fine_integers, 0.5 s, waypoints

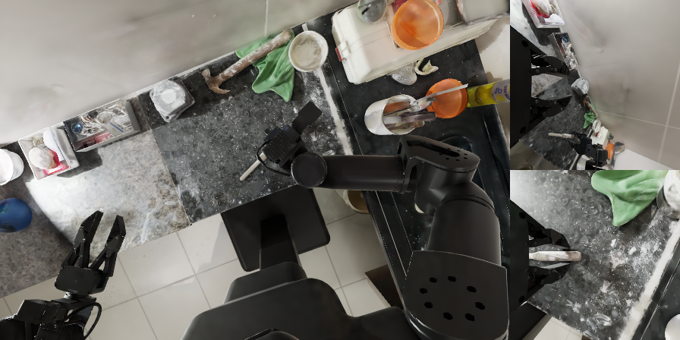R 269 -146 11, 0 1 -100, -90 -44 0, 36. L 244 297 290, 75 -48 -45, -53 -85 1, 43. Camera 286 -99 880, -9 6 -99, -34 -94 -3
26933,-14611,1145,-26602,16638,84,3585,24351,29670,29044,23579,-6715,14460,4323

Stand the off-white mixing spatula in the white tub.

26928,-14625,1252,-26611,16674,69,0,24349,29645,29040,23581,-6725,14456,4337
